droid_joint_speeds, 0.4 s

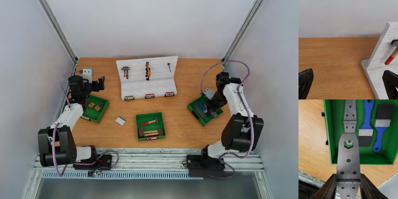R joints -8 87 71 -74 0 -42, 258 -345 136, 0 0 -100, 54 -84 0, 30. L joints 7 76 42 13 16 1, 415 306 213, 92 -17 -35, -15 -99 9, 92. Camera -156 5 951, 50 0 -86, 0 -100 1

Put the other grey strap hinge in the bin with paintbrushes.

[0.24, 0.41, -0.11, 0.62, -0.01, 0.27, 1.00, 0.00, 0.00, 0.00, 0.00, 0.00, 0.00, 0.00]
